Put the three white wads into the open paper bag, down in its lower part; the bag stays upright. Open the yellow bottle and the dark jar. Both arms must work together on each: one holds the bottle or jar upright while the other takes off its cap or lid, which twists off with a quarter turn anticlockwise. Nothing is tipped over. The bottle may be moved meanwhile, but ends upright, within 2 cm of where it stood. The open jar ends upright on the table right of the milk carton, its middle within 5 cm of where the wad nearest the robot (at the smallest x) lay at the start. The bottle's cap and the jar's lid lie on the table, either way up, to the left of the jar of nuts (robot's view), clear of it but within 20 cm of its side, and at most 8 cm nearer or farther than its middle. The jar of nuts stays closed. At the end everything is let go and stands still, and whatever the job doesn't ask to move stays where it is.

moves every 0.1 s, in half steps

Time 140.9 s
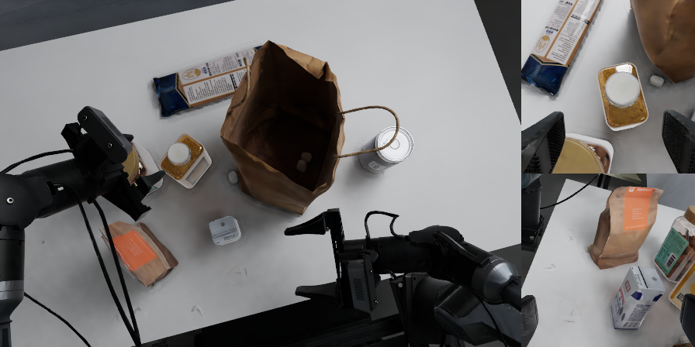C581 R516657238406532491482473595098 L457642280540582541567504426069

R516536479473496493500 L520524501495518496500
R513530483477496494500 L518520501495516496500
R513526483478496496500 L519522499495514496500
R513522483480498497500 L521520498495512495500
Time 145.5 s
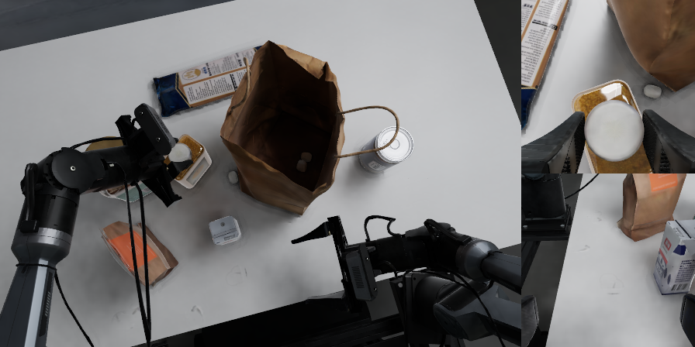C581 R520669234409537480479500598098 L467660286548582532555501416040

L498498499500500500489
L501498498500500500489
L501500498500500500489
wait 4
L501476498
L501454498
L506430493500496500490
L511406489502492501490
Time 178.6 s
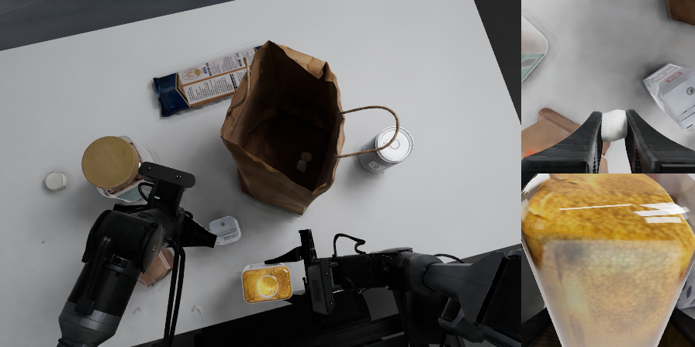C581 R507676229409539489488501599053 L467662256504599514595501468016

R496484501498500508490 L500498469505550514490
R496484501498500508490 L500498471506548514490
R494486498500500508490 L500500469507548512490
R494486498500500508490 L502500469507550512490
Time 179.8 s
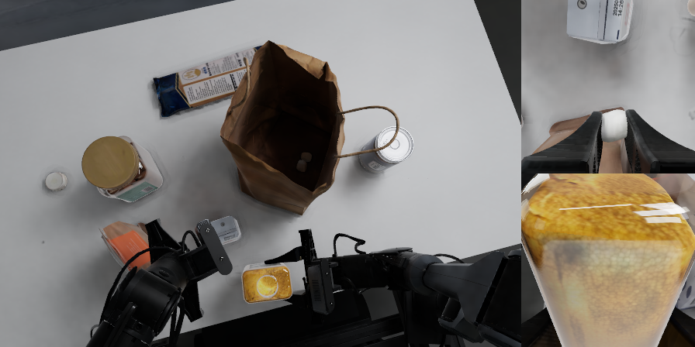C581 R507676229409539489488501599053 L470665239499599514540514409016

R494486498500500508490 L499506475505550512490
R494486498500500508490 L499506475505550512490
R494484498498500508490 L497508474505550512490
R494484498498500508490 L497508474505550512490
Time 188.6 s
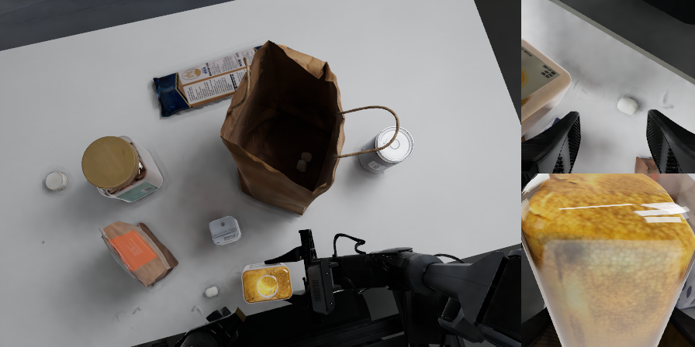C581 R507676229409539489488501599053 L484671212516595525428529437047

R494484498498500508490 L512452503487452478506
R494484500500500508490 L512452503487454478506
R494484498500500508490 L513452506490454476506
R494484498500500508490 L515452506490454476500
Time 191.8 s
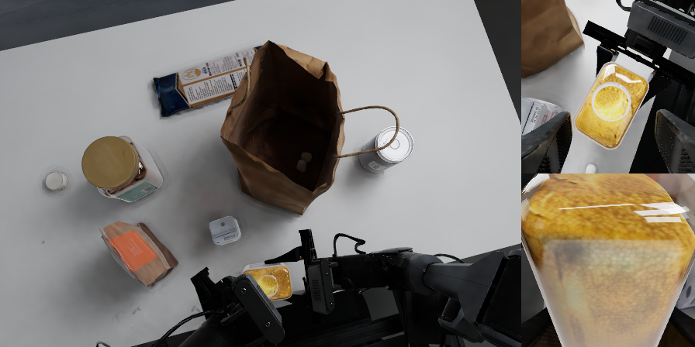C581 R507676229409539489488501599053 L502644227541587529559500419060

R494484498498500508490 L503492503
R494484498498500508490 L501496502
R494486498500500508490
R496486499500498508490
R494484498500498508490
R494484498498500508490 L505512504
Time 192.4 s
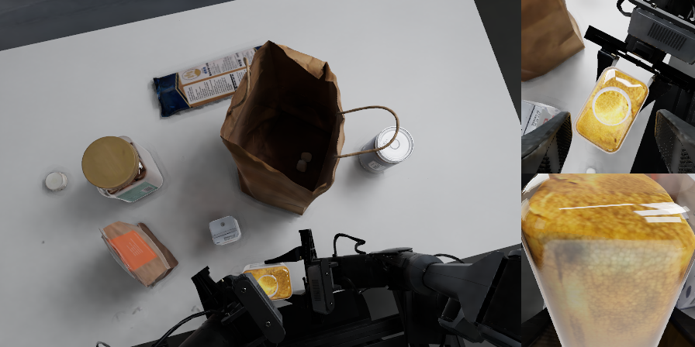C581 R507676229409539489488501599053 L502643227541586530559500419060

R494484498498500508490 L509524506
R494484498500500508490 L509526506
R496486501500500508490 L507534504
R496484501500500508490 L507534504
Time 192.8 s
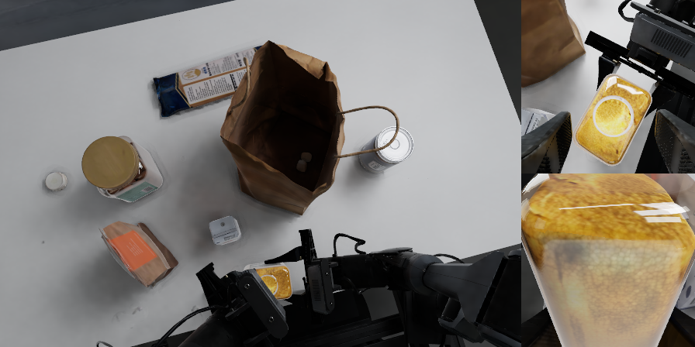C581 R507676229409539489488501599053 L504645229543585532559500420060

R494484498498500508490 L506532502
R494484498498500508490 L506530502
R494484498500500508490 L506528502
R494484498500500508490 L504528501
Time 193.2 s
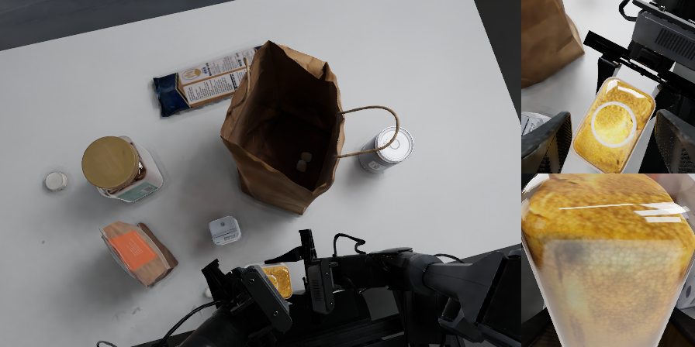C581 R507676229409539489488501599053 L505648230542585532559500420060

R494484498500500508490 L504528501
R496484499498500508490 L504528501
R494484498498500508490 L502522499497502503490
R494486498500500508490 L501518498497502503490
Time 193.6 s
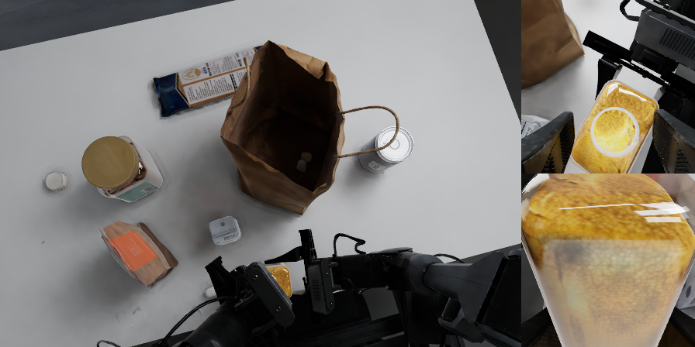C581 R507676229409539489488501599053 L506650231542585532560500420053

R494486500500500508490 L499514498497502503494
R494484498500498508490 L499514498
R494484498498500508490 L497514495
R494484498498500508490 L497512495
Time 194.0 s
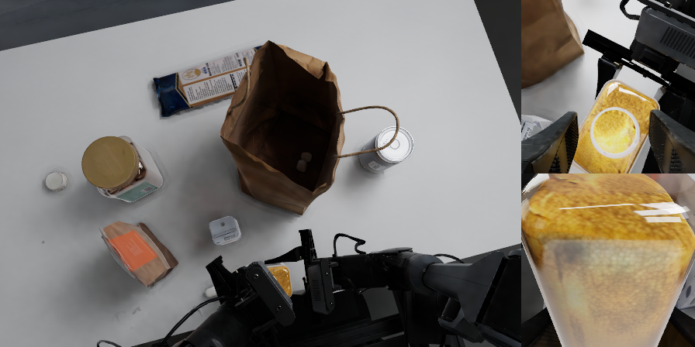C581 R507676229409539489488501599053 L506651231542585531559500420050

R494484500500500508490 L497510497497500503472
R496486499500500508490 L499508498498500501472
R494484498500498508490 L499506498498500501485
R494484498500500508490 L499504498499500502487
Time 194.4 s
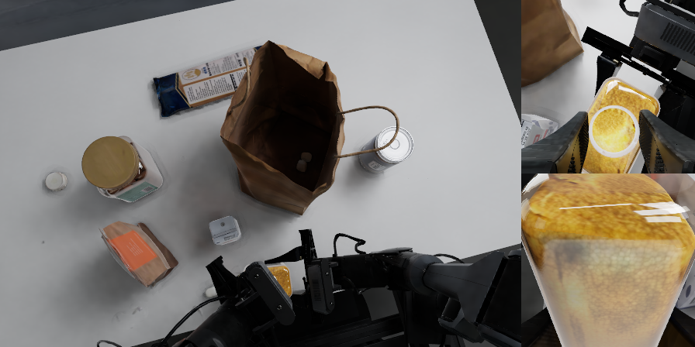C581 R507676230409539489488501599053 L506651230542585531559500419035

R494484498500500508490 L499504498499500502487
R494484500500500508490 L499504498499500502487
R494484498500498508490 L498504499
R494484498500498508490 L498504499
R494484498498500508490
R494484498500500508490
R494484498500500508490
R494484500500500508490
R494484500498500508490
R494484500498500508490
R494484498498500508540
R494484498500500508540
R496492499498500506537 L500494500
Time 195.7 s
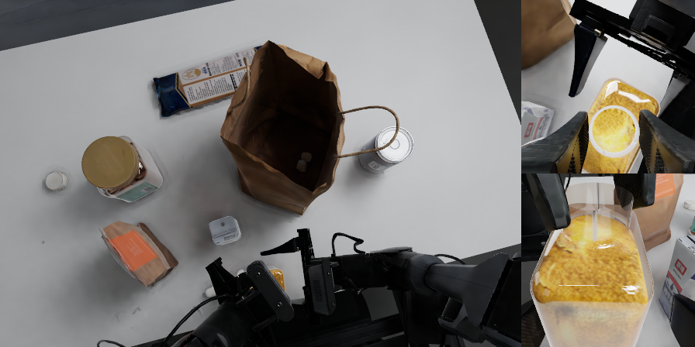C581 R505672230406533489488500599089 L504657228536589526559500419035

R507512498497500495517 L512468509507500489490
R507516498498500493505 L519458515511500484490
R507516498498500493500 L517462515510498486490
R507516498498500493500 L511470511508498488490
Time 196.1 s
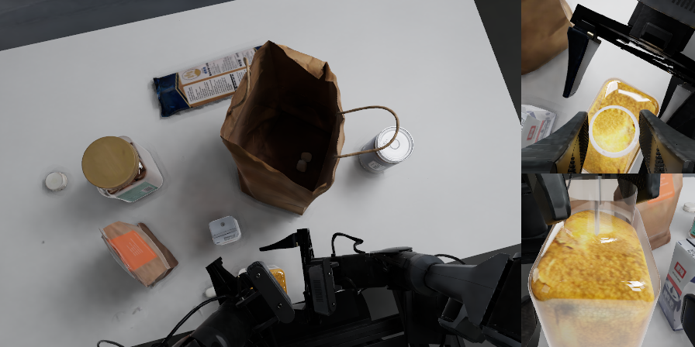C581 R505672230406532489488500599099 L505654229539588529559500419035

R507516498500500494500 L507482506504498493490
R524506502498498493500 L503494503
R543494510 L502500501
R555490511
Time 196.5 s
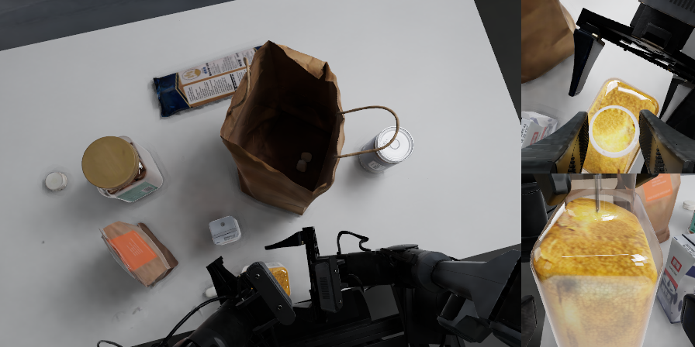C581 R507671230406532488488501599099 L506653230540586530559501419035

R559492510500500492500
R556502507501500488500 L496478507500496500490
R553510504504500486500 L491456516500492500490
R547522502505500483500 L485434525498486499490
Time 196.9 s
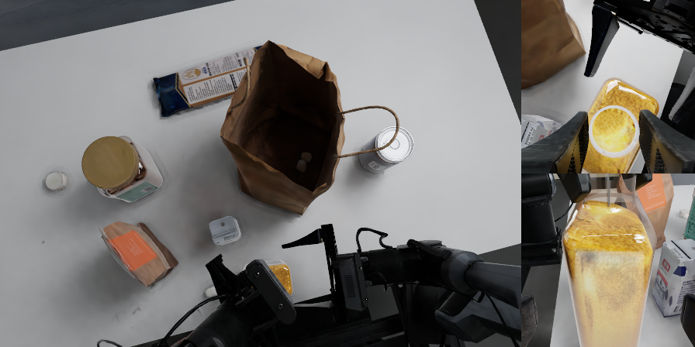C581 R516666231405529487487502599099 L506648232541585532560500420035

R545528504505502481500 L478428529498482501490
R538532506504504478500 L473428532497480503490
R536536506504504478500 L470432535496478505490
R527540507504504476500 L466446547496476507490
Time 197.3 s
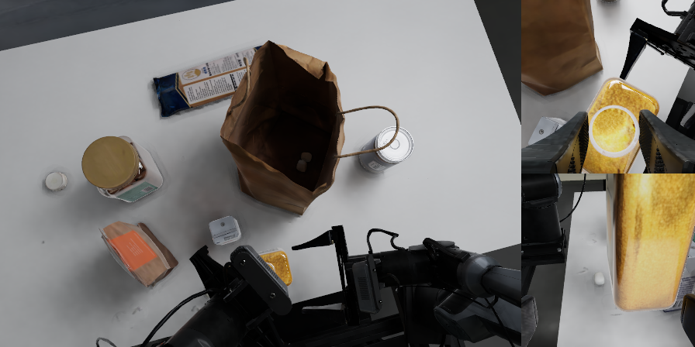C581 R519664230405528486486502599099 L504633238540584536568499427035

R521542508506504477500 L464456556496474507490
R518542511506504477500 L461476568496472507490
R517544513506506477500 L457490573496472507490
R517546513504506476500 L451502574494470507490
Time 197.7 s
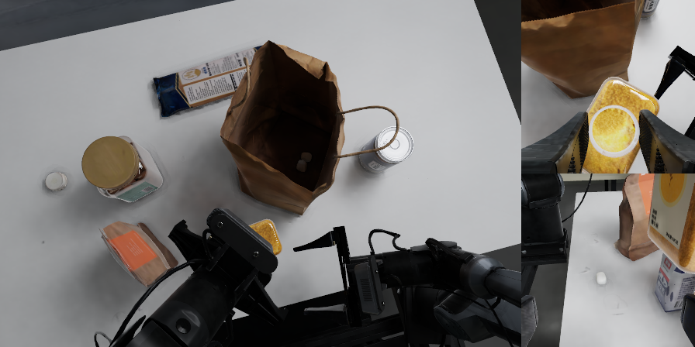C581 R520664230405528486486501599099 L499627249534584542578499438035

R515546512504506476500 L445508572495470505490
R515546512504506476500 L436510566495470505490
R515546512504504476500 L429512562496470505490
R513546512504504476500 L428518557496470505490
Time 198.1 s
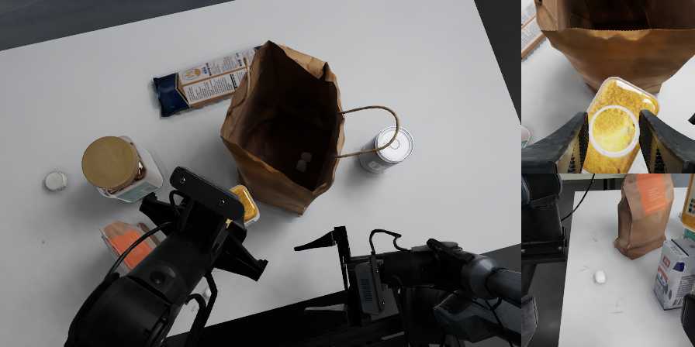C581 R520665230405529487487501599099 L489627260526585546587499451035

R513542512504504478500 L427524555495470505490
R510536509503502482500 L431532556495472503490
R509528506504502486500 L436536559497472503490
R505520504503502490500 L446546562499474502490
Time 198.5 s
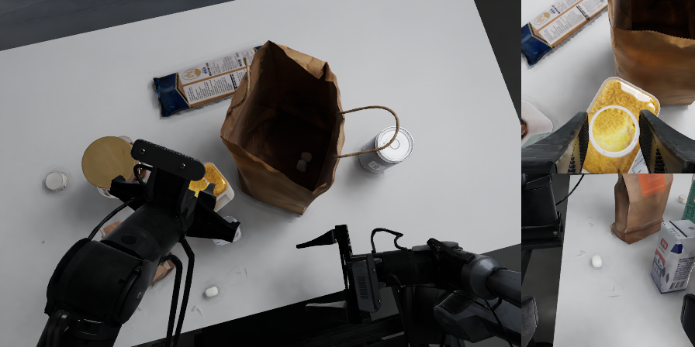C581 R521668231407536488488501599099 L479631269518586548594499466035

R503512503502500494500 L452556562499474502490
R502506501 L457568559498476501490
L460572555497478503490
L465576551497478503490
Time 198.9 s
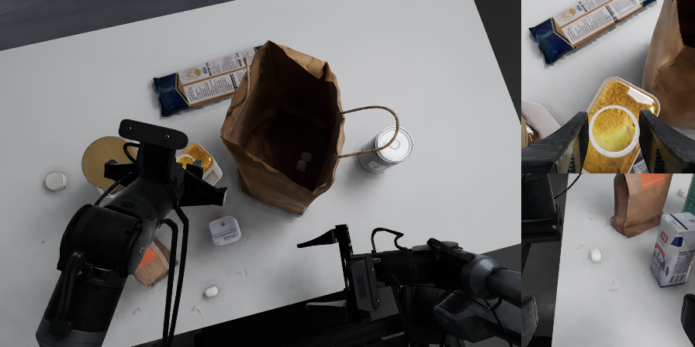C581 R522669231408537488488501599099 L472640278512586550597499478035

L469576545499480502490
L476556529499486502490
L480552521499488502490
L481548518499490502490
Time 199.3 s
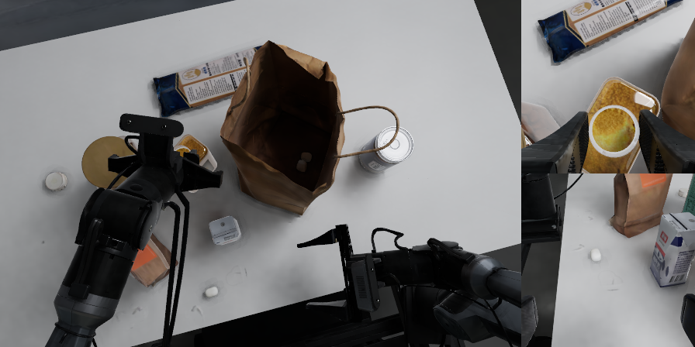C581 R522669231408537488488501599099 L469649283508586550599499486035

L484542514499492502490
L485542510499492504490
L486538506499494504490
L488536505499494504490
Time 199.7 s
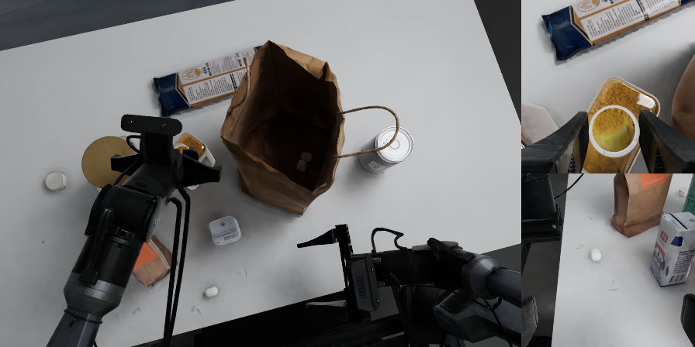C581 R522669231408537488488501599099 L468654285507586551599499489035

L491532502
L492530500
L492528498
L494524498
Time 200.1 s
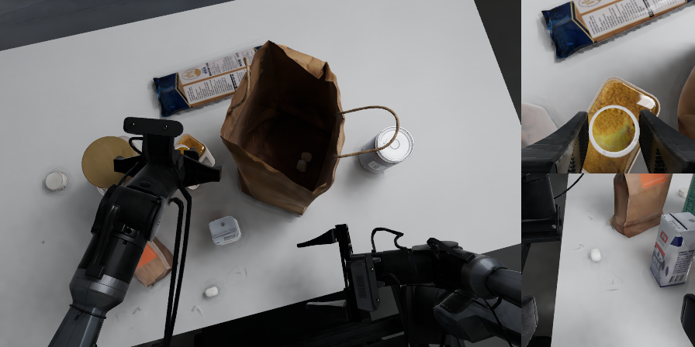C581 R522669232408537488488501599099 L468658286506586551600499490035

L494524498
L494524498
L494522498
L495518496
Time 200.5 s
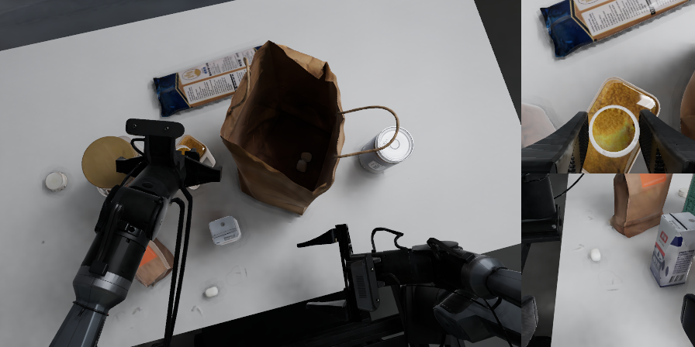C581 R522669232408537488488501599099 L468660286506586551600499491035

L495514496
L493512496
L493512496
L493512496
L495512495
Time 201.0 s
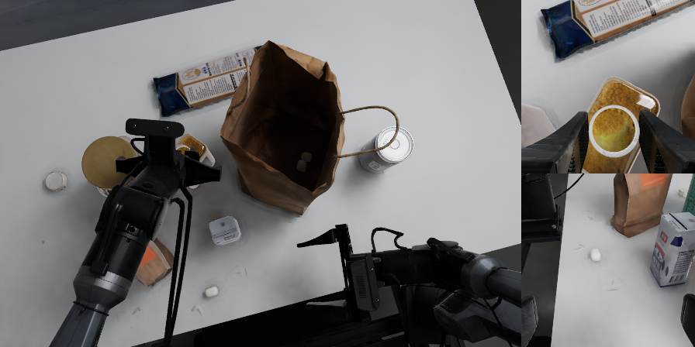C581 R522669232408537488488501599099 L467660286505585552600499491035

L495512495
L495512495
L498510493
L498510493
L497510495
L497510495
L497510495
L497508495
L497508495
L497508495
L497508495
L497508495
L497508495
L497506495
L499506496
L499506496
L499506496
L499506498
L499506498
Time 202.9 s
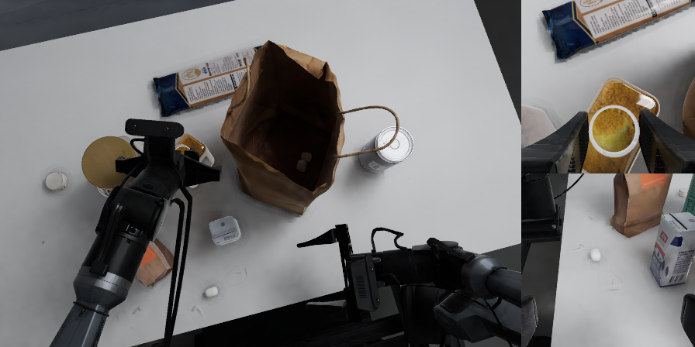C581 R522669232408537488488501599099 L467660286505585553600500491035

R486512505505500491500 L499506498496500499515
R473522509511500484500 L499506498496500499515
R461532512515500477500 L499504498498500499511
R456536515516504473500 L505492504
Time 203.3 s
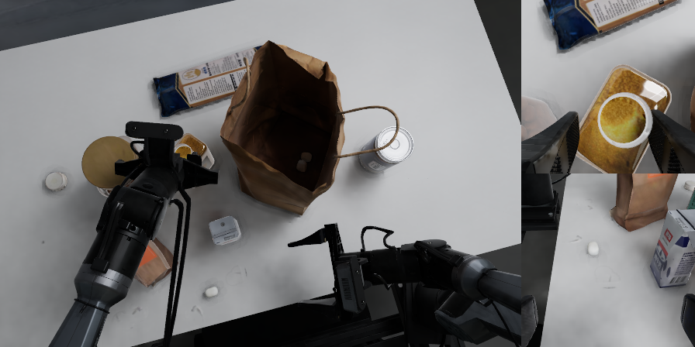C581 R517672232411545489485495599099 L466663285504587549600501491049

R457536513514506471494 L506464500
R459534512514506471494 L506444493
R464528511511508474490 L492422483505500497500
R467524508511508476493 L480406476509498498500
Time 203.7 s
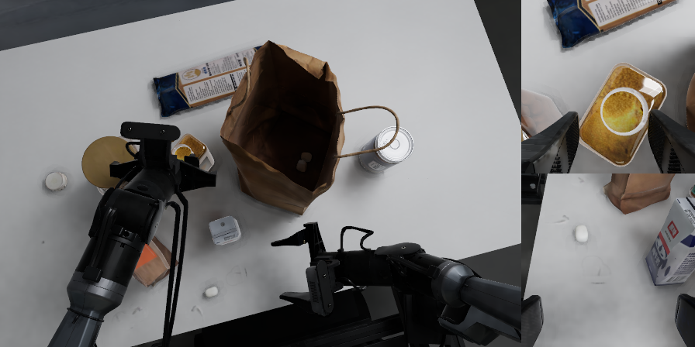C581 R510677233418558494484488598090 L465657283503587549600501491049

R478518504507508481500 L480422482509498498500
R476516504510508480493 L474430481509496496500
R472516503513506476493 L467434478511494497500
R466512501514506473490 L457428474514492495505
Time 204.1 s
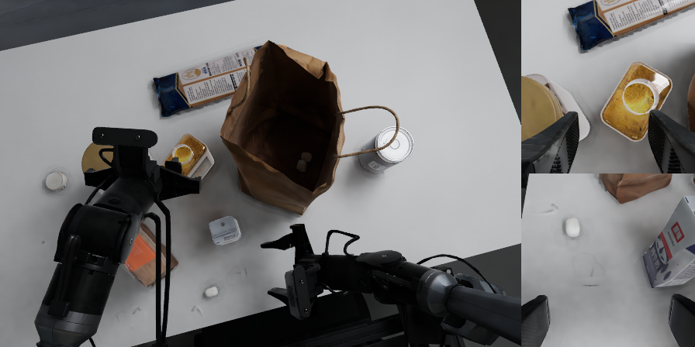C581 R505679234425566500485483597080 L459647279502585552600501494050

R465510501514508473493 L454428471516492496505
R468508495512508472491 L451436466516492496506
R473506493510506472494 L452440462515494498500
R476502489508506471491 L454442463515494498505
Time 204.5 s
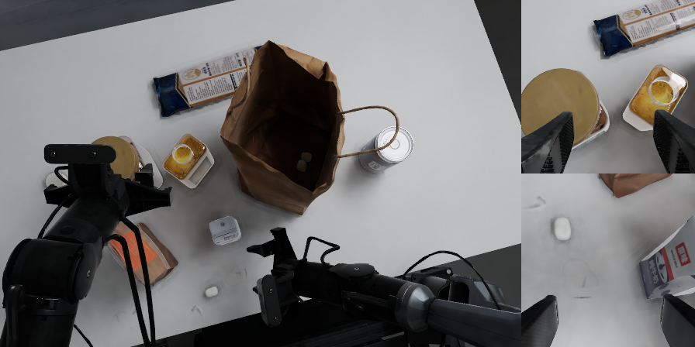C581 R499679234435576507485478596069 L451638274500582558600501499057

R479498486506504471493 L454442463517492498500
R479494484504502470491 L460448464517492498500
R481492480502500471494 L465452468515494498500
R482488476500498469491 L474458472513494497500
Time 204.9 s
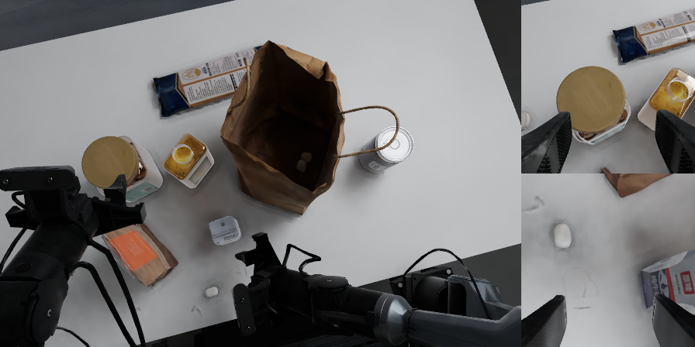C581 R493678232446584510482477596057 L443631268497577563600501504060

R483486472498498468493 L480464476513496499500
R481484470497496466493 L483468479513496499500
R482484466493494465500 L486472482511496499500
R483488462492490462500 L489472487511498499500
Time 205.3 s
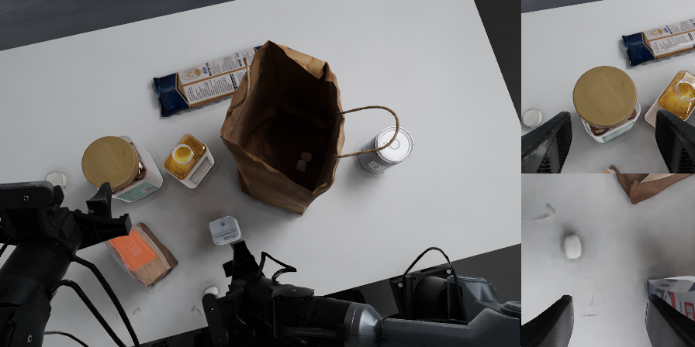C581 R489675229459591509477480595050 L440628265495575566600502506060

R482492460490488462500 L492474490509498498500
R478508461488486461500 L496480493507500498500
R474522460487486463500 L502484494507500498500
R477534463488488470500 L503486497507500498500
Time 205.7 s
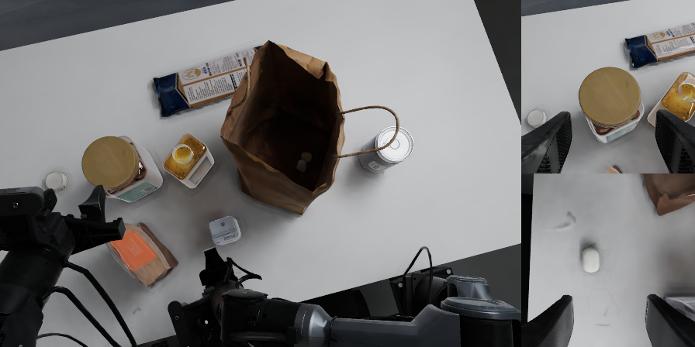C581 R482677225478598502467491594049 L438627264494574567600501507060

R484538467489490478500 L504486499
R495528474492494485500 L504486501
R498522479494494490500 L504484501507500498500
R497518481494496492500 L504486501
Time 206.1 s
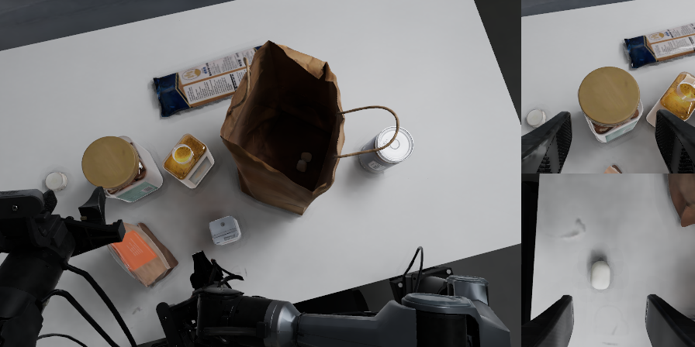C581 R479682223485599498463496593049 L439626263494573568600501507060

R497516481495496495500 L503490503
R499514481495498495500 L501492504
R500512484495498495500 L501494504
R500512484495498495500 L501496502
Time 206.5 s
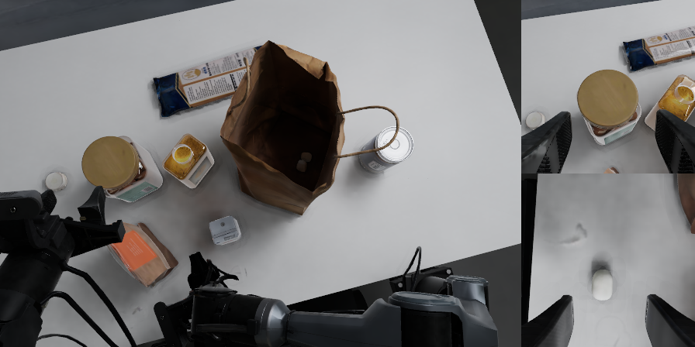C581 R478686222486599497462498592049 L439626264495572569600500507060

R500512484497498497500
R500512484
R502506484
R502502484
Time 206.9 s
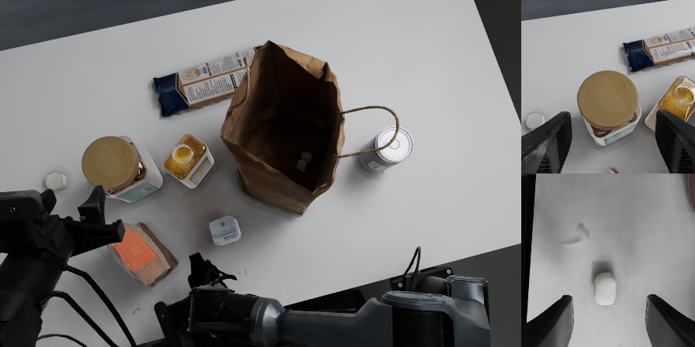C581 R478688221488599496461499592049 L439626264495572569600500507060

R502498486
R502496486
R502496486
R502496486
R501496488
R502496494
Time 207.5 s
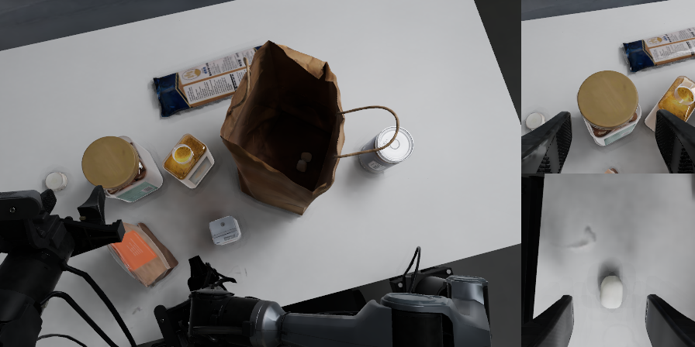C581 R478688220488599496461499592049 L439626264495572569600500507060

R501498498
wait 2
R501510504
R502522509
R502522509
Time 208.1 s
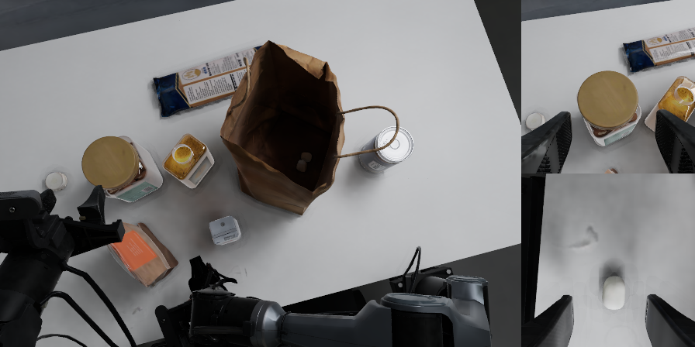C581 R478689220488599495461500592049 L439625264495572569600500507060

R500528506
R498530506
R498528508
R498526508
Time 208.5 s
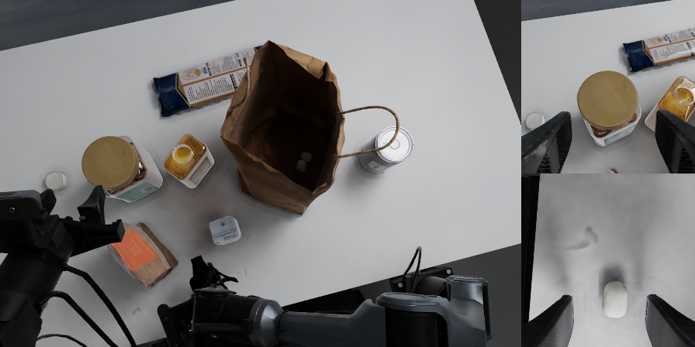C581 R478692220488599495461500592049 L439625264495572569600500507060

R498526506
R498524506
R500524506
R500524506
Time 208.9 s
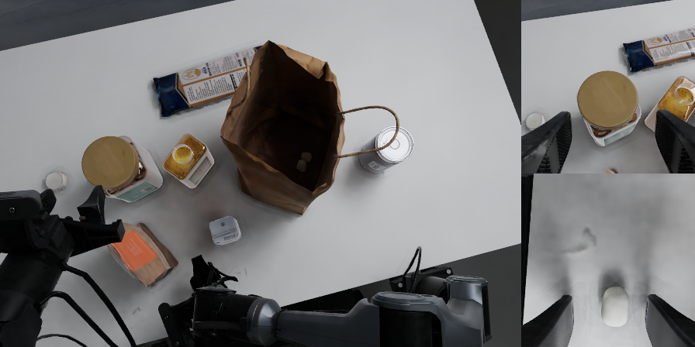C581 R478695220488599495461500592049 L439625264495572569600500507060

R500518506501498498489
R498514506501498498489
R498510506501500498495
R498508506
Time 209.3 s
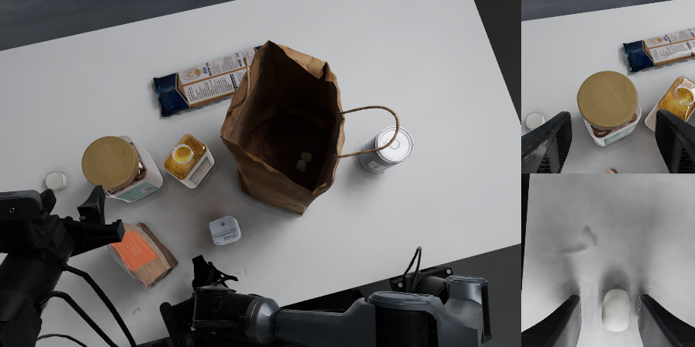C581 R478696220488599495460500592039 L439625264495572569600500507060

R498506506
R498504506
R496504505500500500470
R496502505500500500470
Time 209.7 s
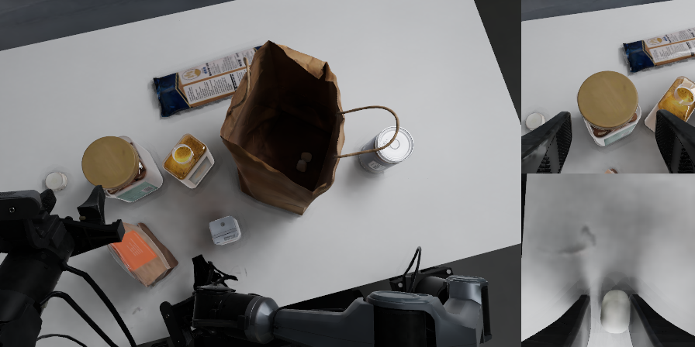C581 R478697220489599495460500592018 L439625264495572569600500507060

R498500506500500500483
R501502502
hold
hold
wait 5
